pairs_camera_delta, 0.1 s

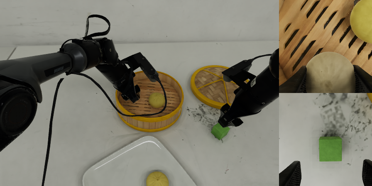R 242 60 530, -13 52 84, 82 -42 38, 61. L -23 -4 639, 32 41 85, 48 71 -52, 43. Camera 526, -1 -69 -72

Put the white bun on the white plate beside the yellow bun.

R: position x=+0 y=+0 z=+0 rotation rx=+0.1 ry=+0.1 rz=+0.0 grip=-1 | L: position x=-5 y=-6 z=-71 rotation rx=-0.2 ry=+1.4 rz=+0.7 grip=-4
